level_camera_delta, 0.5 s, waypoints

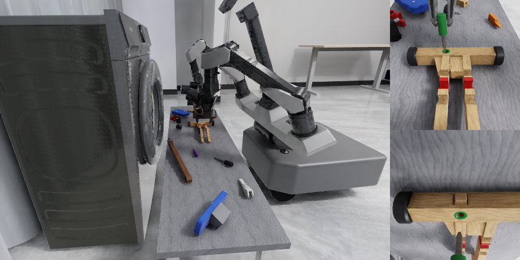R 13 386 1234, 5 64 -77, 100 1 7, 10. L 44 394 1082, -4 77 63, 100 0 7, 55. Camera 770, 0 37 93, 100 1 0

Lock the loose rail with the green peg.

R503505503499501499490 L497512512500498499501
